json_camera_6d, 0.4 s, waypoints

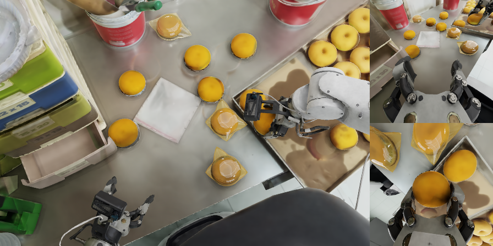R 240 -1 972, -32 26 91, 19 -92 33, 82. L -130 165 851, 37 -75 55, 92 39 -8, 91. Camera 1001, 0 -28 -96
{"right": {"position": [0.240, -0.001, 0.972], "rotation": [-0.929, -0.280, -0.243, 0.191, -0.923, 0.334], "gripper": 0.082}, "left": {"position": [-0.130, 0.165, 0.851], "rotation": [0.152, -0.532, -0.833, 0.917, 0.391, -0.082], "gripper": 0.091}}

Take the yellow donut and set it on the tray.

{"right": {"position": [0.278, -0.004, 1.000], "rotation": [-0.938, -0.246, -0.246, 0.158, -0.931, 0.329], "gripper": 0.080}, "left": {"position": [-0.186, 0.184, 0.829], "rotation": [0.151, -0.573, -0.806, 0.934, 0.350, -0.074], "gripper": 0.091}}
